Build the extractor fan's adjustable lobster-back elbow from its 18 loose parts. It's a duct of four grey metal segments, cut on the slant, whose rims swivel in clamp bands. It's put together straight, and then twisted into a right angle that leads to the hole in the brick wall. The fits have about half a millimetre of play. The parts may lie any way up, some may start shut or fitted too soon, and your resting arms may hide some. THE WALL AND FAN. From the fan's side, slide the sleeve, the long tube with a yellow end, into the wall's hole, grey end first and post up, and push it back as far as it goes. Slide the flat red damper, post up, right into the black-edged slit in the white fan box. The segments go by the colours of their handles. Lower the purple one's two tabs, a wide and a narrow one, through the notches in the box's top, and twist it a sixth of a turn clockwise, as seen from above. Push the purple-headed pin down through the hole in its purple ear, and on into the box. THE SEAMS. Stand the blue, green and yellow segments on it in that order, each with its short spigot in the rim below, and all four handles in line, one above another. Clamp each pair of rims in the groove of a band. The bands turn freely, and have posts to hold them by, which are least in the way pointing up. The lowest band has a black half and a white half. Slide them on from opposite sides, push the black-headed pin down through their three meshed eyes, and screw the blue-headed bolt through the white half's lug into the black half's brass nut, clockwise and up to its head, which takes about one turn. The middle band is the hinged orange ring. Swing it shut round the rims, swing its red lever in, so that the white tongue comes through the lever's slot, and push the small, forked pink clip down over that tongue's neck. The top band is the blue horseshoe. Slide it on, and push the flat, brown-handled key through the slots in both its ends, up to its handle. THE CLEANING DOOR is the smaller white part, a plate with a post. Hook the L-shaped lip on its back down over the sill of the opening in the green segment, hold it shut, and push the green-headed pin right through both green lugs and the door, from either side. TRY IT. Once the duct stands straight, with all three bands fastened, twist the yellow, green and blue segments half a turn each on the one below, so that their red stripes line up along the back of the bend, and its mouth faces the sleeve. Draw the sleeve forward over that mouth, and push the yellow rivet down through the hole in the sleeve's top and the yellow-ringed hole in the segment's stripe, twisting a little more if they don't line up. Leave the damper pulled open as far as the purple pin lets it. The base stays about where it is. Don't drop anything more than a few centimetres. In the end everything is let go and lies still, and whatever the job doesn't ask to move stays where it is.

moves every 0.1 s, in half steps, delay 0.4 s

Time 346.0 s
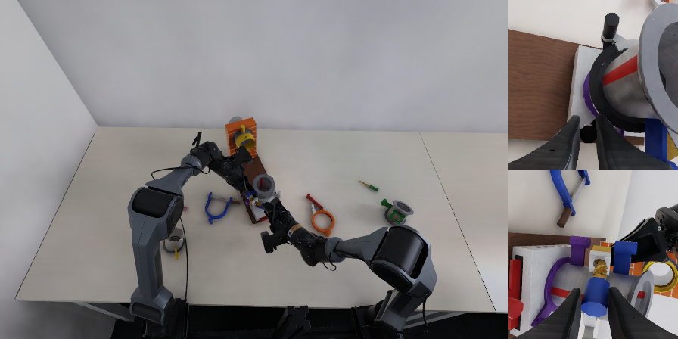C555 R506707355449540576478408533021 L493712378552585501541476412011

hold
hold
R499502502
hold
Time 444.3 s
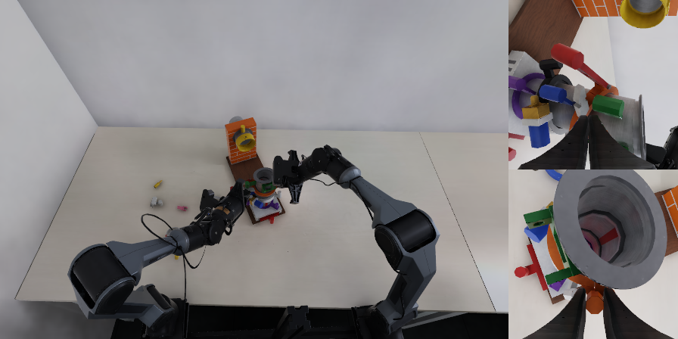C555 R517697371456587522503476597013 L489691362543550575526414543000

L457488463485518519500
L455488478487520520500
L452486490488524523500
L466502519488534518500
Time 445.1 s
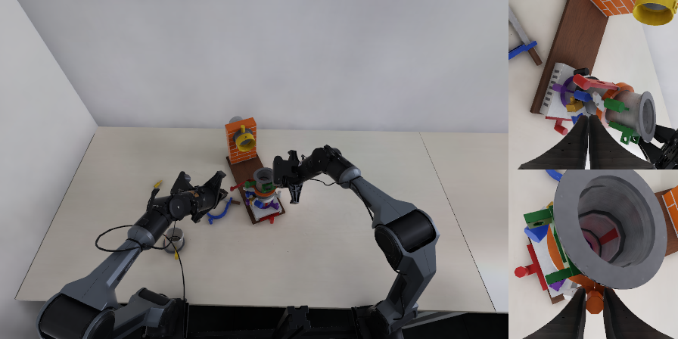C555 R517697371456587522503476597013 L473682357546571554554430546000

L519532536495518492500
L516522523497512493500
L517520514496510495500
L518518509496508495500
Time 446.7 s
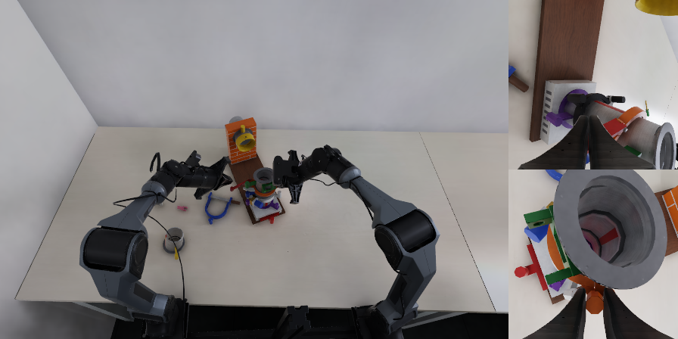C555 R517697371456587522503476597013 L478694374560571538561430536000

L505502496
L504502498
hold
L509508479
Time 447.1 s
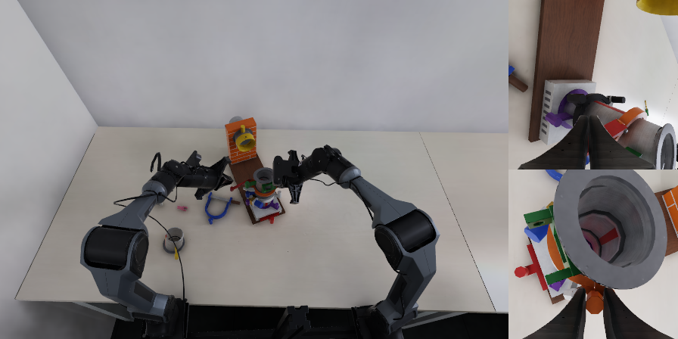C555 R517697371456587522503476597013 L478694374560571537560429537000

L517512463
L524516451
L527512451
L517506466
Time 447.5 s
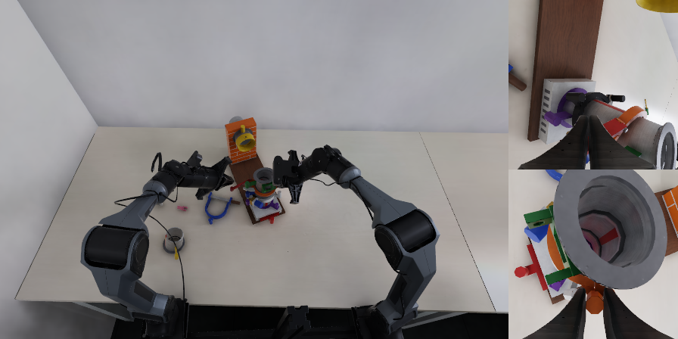C555 R517697371456587522503476597013 L479695373560571537561429537000

L518506476
L519504481
L520504480
L516504482
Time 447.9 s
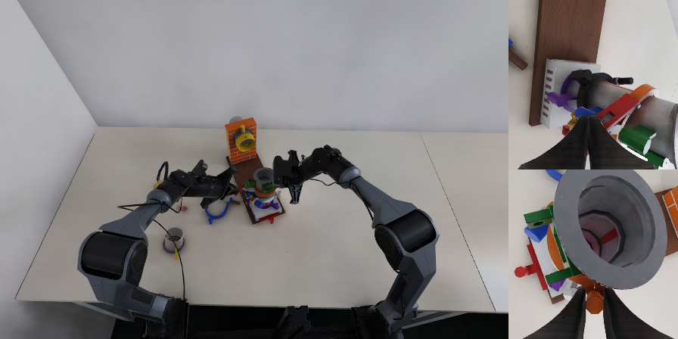C555 R517697371456587522503476597013 L484697366561571536561430537000

L514502485498498499500
L512502489
L512502489
L508502491
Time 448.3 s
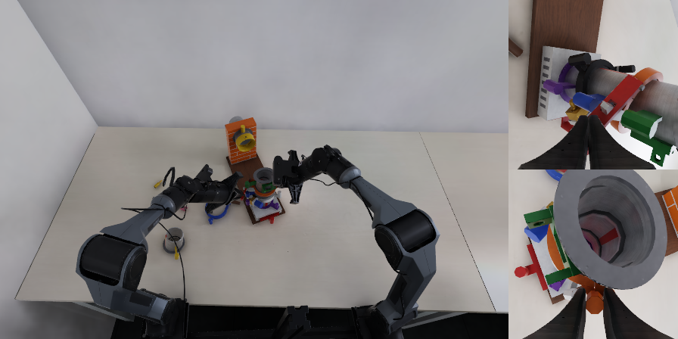C555 R517697371456587522503476597013 L488698363561571536561430536000

L507502493
L509500494
L505500496
hold
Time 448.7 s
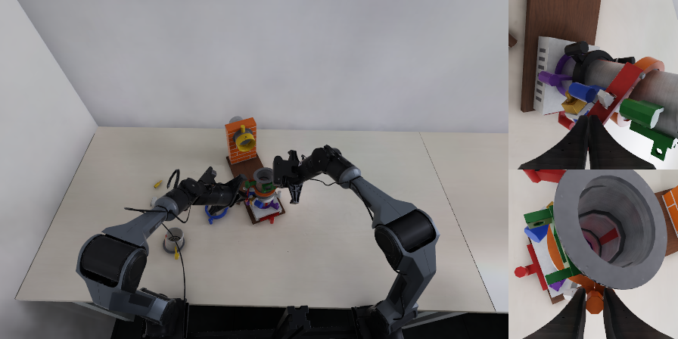C555 R517697371456587522503476597013 L490699361561571535561430536000

hold
hold
hold
hold
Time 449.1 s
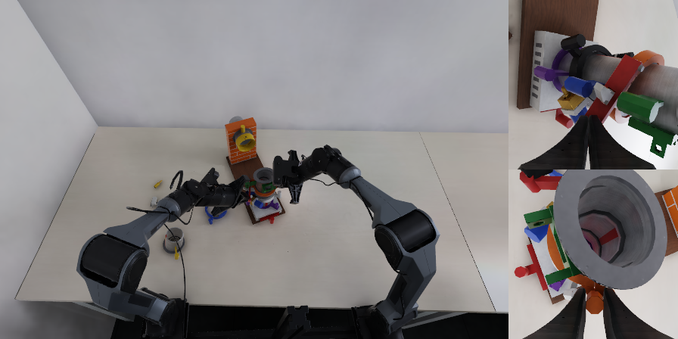C555 R517697371456587522503476597013 L492699361561571535561430536000

hold
hold
hold
hold
hold
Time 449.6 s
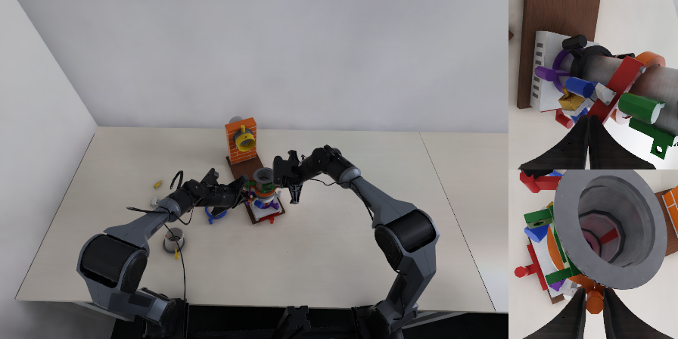C555 R517697371456587522503476597013 L491699361561571536561430537000

hold
L474490500497498501514
L448480500496496502506
L431498515482490505500
L430520526470486506500
L452522526473488504505
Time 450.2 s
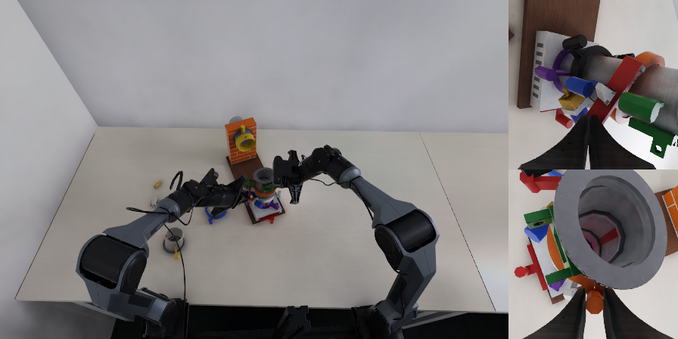C555 R517697371456587522503476597013 L491698361560571537561429537004

L449528527472488506508
L440532530470486506507
L449528524475488505500
L441530521472484506505
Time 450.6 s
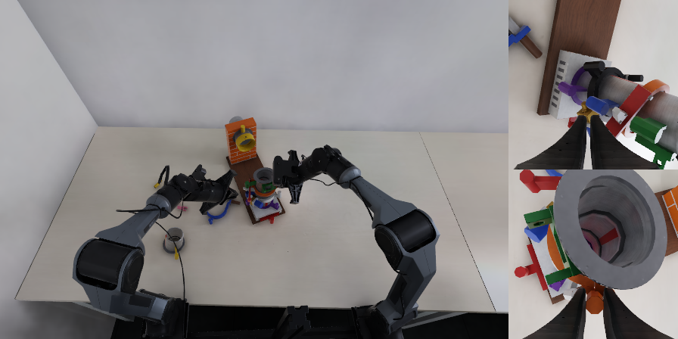C555 R517697371456587522503476597013 L480699365555576534559436549003

L435534520471482508500
L444528516474486507500
L436530514474484507500
L430532512471482508500
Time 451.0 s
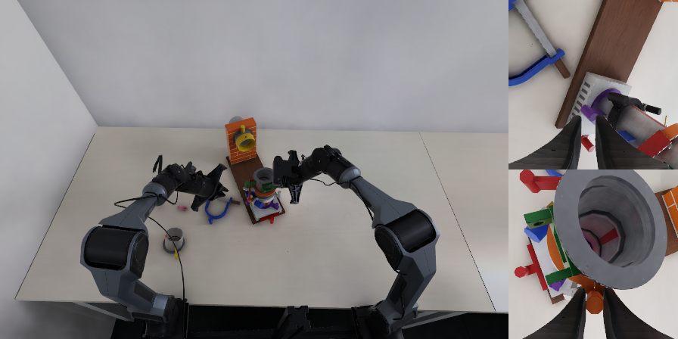C555 R517697371456587522503476597013 L471703369550582528557445561012

L439528510474484507500
L434530507473482509507
L426530504472480510507
L437526502476482508500
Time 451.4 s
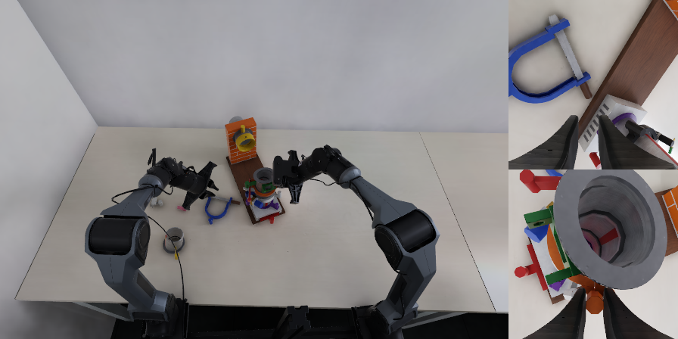C555 R517697371456587522503476597013 L461708371544587521552456573014

L431528500475480510500
L424530496473480509500
L434526495476482508500
L433524493476482508508
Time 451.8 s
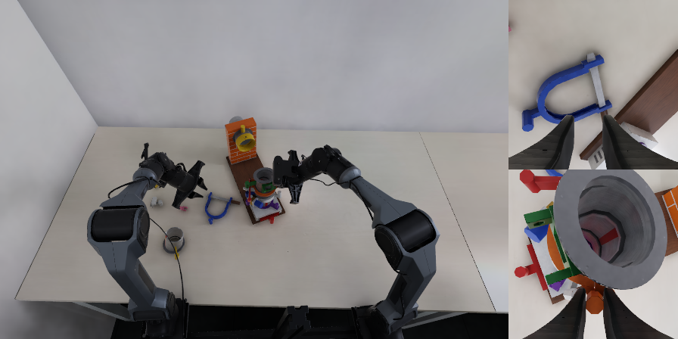C555 R517697371456587522503476597013 L451712373537592513545469584021

L439522491477482509508
L443520492478484507500
L451518492481486507500
L459514490485488505500
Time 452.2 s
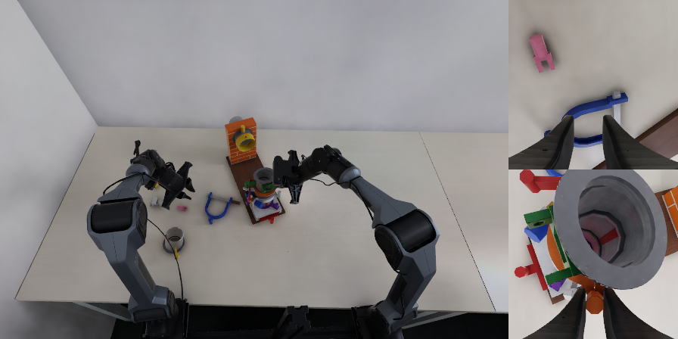C555 R517697371456587522503476597013 L440716373532595506537481591025

L466512490486490503500
L469510492486492503500
L472508491489494502500
L475508491489494502500
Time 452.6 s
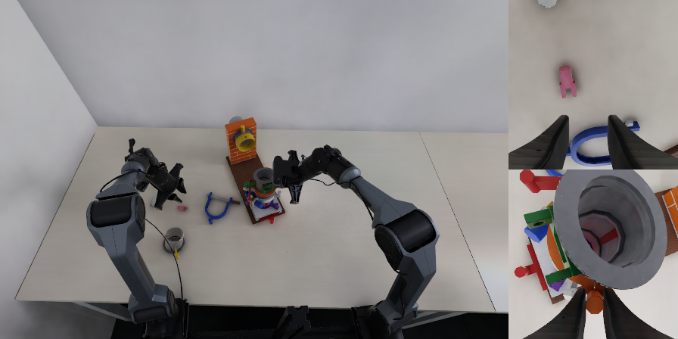C555 R517697371456587522503476597013 L433719372527596501530491595028

L477508492491494503500
L477508492489494502500
L478508493492494502500
L485506493493496500500
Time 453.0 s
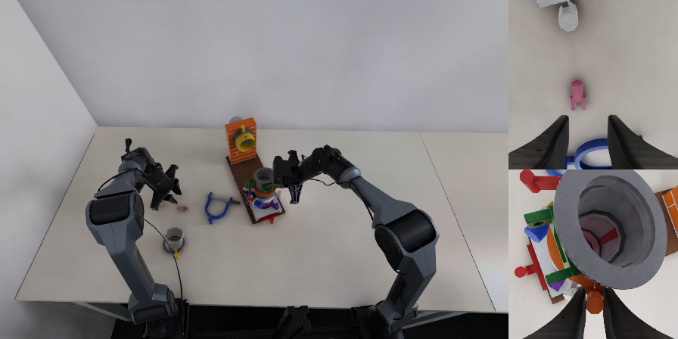C555 R517697371456587522503476597013 L429720372526597498527495596028

L490504493493498500500
L493504496
L493504496
L493504496
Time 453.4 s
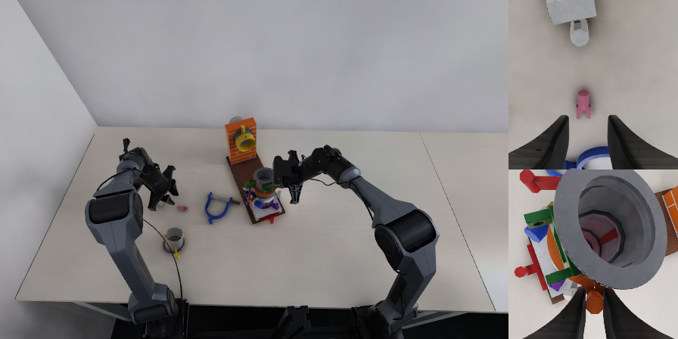C555 R517697371456587522503476597013 L427720371525597496525498597028

L494502494
L495502497
L498500499
hold
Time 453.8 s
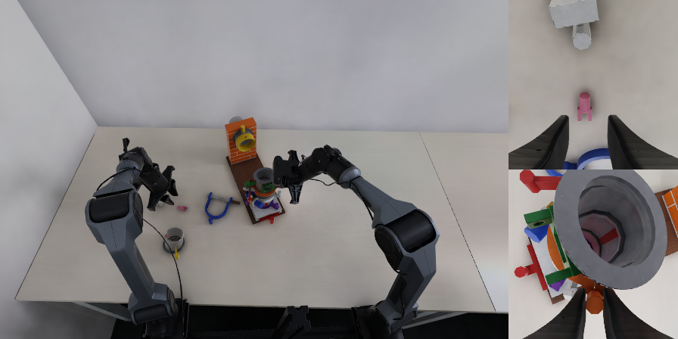C555 R517697371456587522503476597013 L426721371525597494524499597028

hold
hold
L507518500
L513532499503502499500
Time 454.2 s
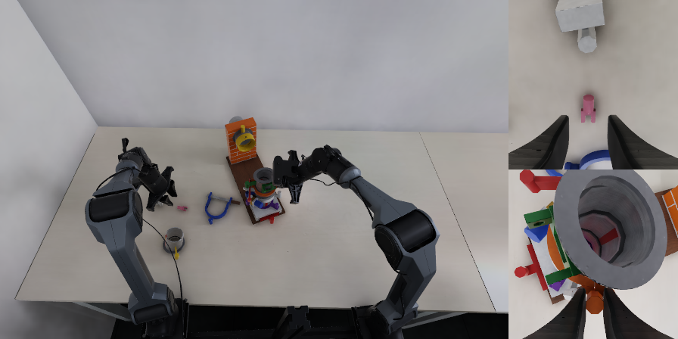C555 R517697371456587522503476597013 L426721370525597493524501597028

L513536499
L514538500
L517534504
L518530502
L516522501
L514520500
L513520501
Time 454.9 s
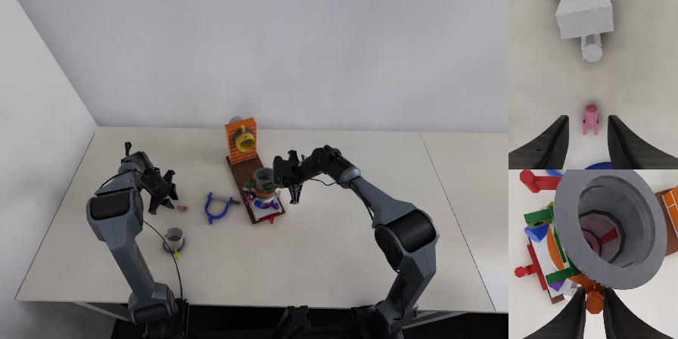C555 R517697371456587522503476597013 L426726370524597493524501597028

L514520500
L516522501
L514518500
L513512501
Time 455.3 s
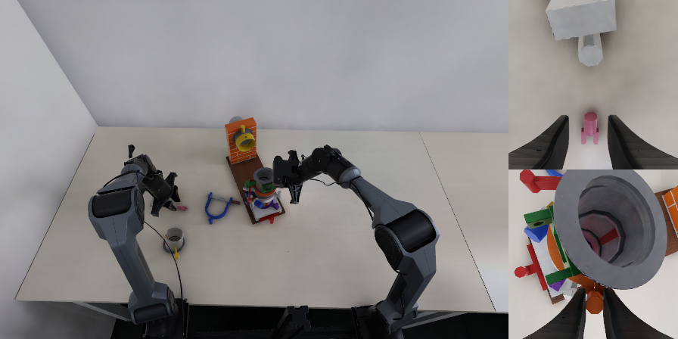C555 R517697371456587522503476597013 L427729370524597493524501597028

L511508502
L511506502
L511504502
L511504502
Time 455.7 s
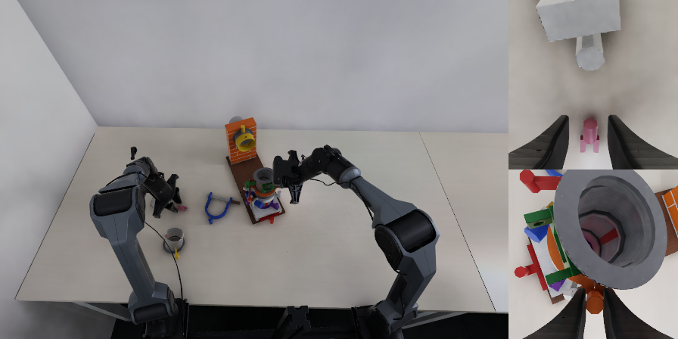C555 R517697370456587522503476597013 L428732370524597493524501597028

L509504501
L506502499
hold
hold
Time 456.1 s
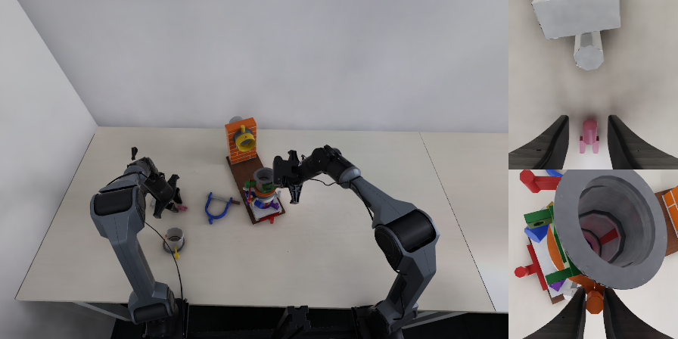C555 R517697370456587522503476597013 L428732370524597494524500597028

hold
hold
L499500502500502500471
L499500502500502500471
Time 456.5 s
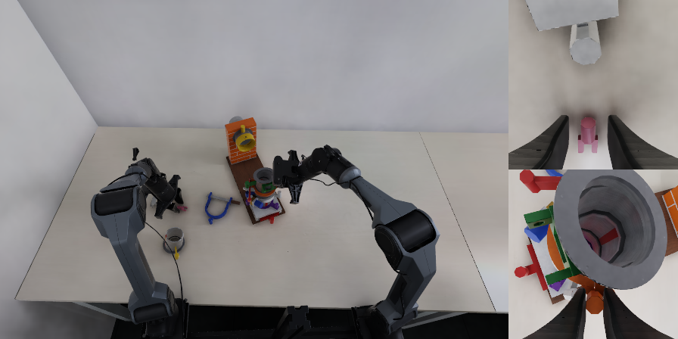C555 R517697370456587522503476597013 L429732370525597494524500597028

L500500500500502500486
L500500500500500500491
L499500502500500500491
L499500502500500500491
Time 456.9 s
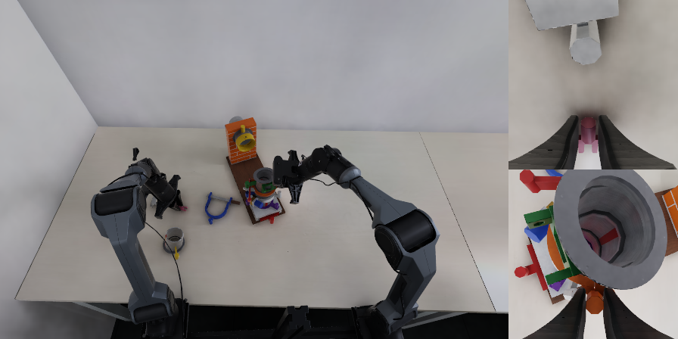C555 R517697370456587522503476597013 L429732370525597494525500597010

hold
hold
hold
hold
R500500500500500500514
R500500500500500500505
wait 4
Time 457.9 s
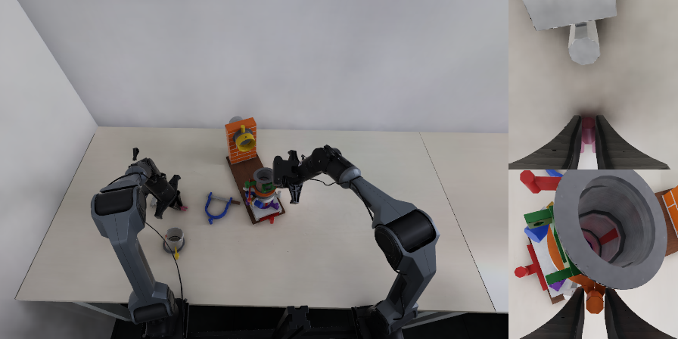C555 R517697370456587522503476597021 L429732370525597494525499597010

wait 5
R500500504502488508500
R498500511501476517500
R500502514501466524500
R499506516500464529500
R498502518502474523500
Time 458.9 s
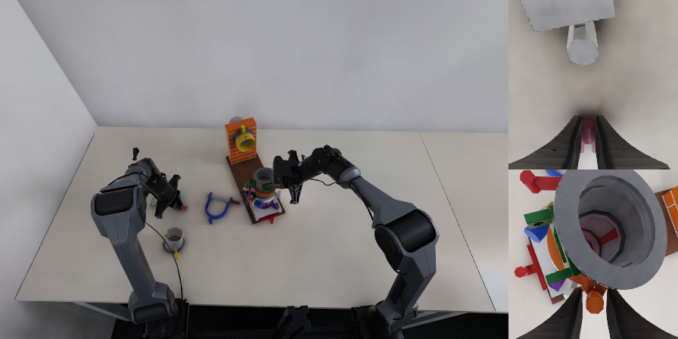C555 R517696370455586522501476597018 L429732370525597494525499597010

R496500521502486516500
R498498522501496510500
R499500523500498507500
R501502520
